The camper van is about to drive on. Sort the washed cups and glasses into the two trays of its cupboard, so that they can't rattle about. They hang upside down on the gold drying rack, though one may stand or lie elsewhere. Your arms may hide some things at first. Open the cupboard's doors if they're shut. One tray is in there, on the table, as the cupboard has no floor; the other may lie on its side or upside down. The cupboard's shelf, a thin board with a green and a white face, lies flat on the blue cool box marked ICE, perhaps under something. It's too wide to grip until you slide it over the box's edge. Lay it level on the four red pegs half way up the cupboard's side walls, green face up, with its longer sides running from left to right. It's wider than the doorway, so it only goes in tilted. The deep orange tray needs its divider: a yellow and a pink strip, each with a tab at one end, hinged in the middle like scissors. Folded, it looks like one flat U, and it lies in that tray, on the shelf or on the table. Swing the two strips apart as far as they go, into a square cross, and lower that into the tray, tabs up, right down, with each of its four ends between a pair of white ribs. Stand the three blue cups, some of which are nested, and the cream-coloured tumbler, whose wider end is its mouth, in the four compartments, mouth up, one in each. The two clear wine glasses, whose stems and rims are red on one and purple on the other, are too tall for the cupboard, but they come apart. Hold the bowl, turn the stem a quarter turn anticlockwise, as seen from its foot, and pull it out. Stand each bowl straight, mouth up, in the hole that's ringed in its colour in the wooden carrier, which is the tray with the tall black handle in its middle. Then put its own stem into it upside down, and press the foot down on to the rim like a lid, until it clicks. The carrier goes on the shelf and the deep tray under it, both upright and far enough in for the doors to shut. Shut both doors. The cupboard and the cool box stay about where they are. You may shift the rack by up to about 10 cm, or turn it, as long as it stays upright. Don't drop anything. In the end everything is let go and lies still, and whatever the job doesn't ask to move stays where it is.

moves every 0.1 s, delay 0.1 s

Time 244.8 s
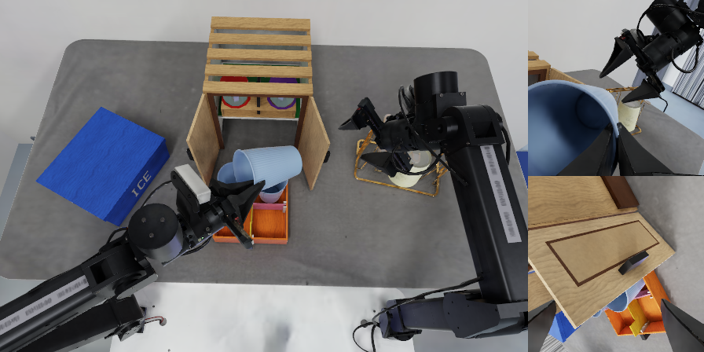C566 R546647335452581533566559453080 L500629305579515559561471426004

R530518508508497484500 L508519500493500514498
R527515507506498486500 L507516500495500512498
R528512506506497485506 L506518500495500513498
R532514505506496483506 L507519500494500514498
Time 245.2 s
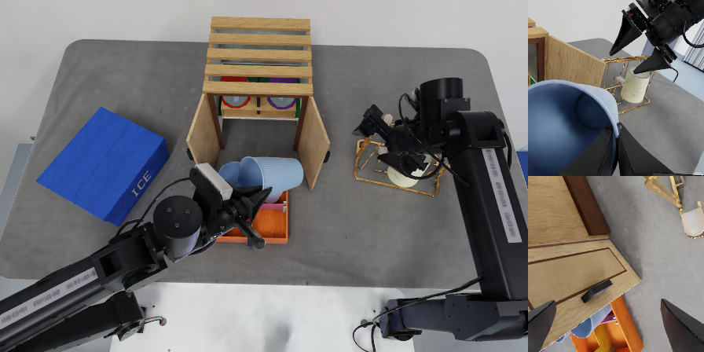C566 R555653336464586537576550459083 L503636304576533556564476427004

R528513504505497485500 L505515499495500511498
R529512504504496485500 L505517499495500513498
R533512504504496483500 L506518499494500515498
R528509503504497485500 L504516499495500512498
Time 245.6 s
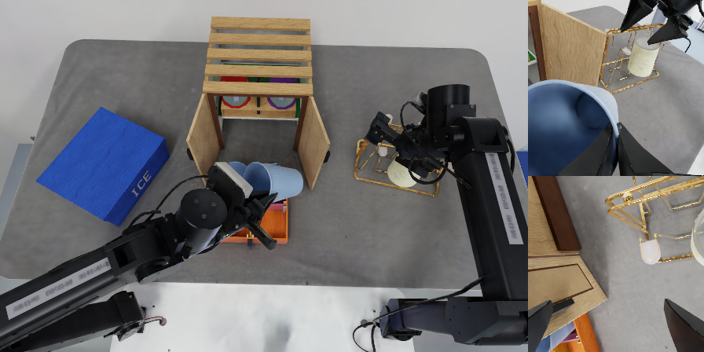C566 R567659337480590539586535464086 L506642304569550552567481428004

R529508501503496485500 L503518498495500513498
R534510501503496482500 L505519497494500515498
R528508501502497485500 L503516498496499512498
R528506501502496485500 L502518497495499513498
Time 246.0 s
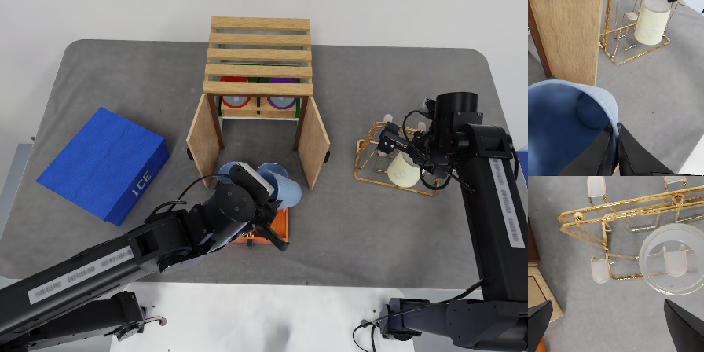C566 R577663336495592540593519468086 L507650302560565547569488428004

R532506500502496483500 L504519497494499515498
R533507499501496483500 L504525496492500518498
R527505500501497485500 L501527496492499520498
R516501501501498491500 L500527497493499520498
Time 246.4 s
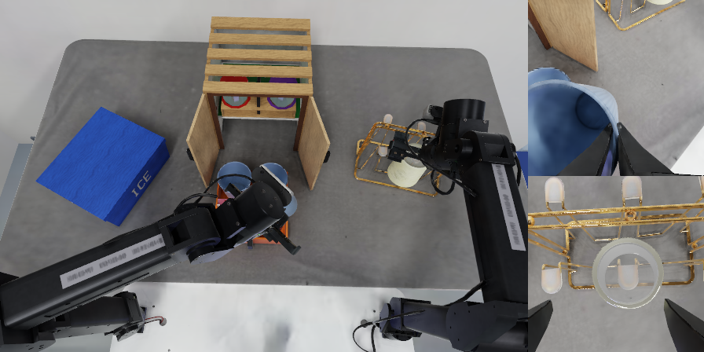C566 R587666335509591540596502473086 L509657301545580540569497428004

R507499501501499496500 L499525498494499519498
R503498501 L498517499496499513498
R502499501 L497513501497499511498
R502499501 L498511503498499510498
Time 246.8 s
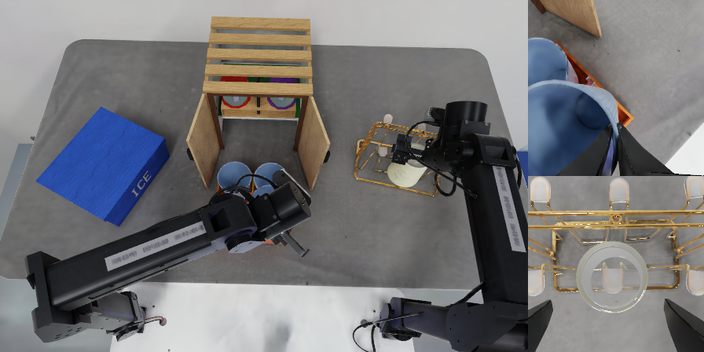C566 R588666335511591540597499474086 L510664300529589534569505428004

R502499501 L498513503498499510498
R502499501 L497511502498499509498
L498507502499499506498
L497506503500499505498
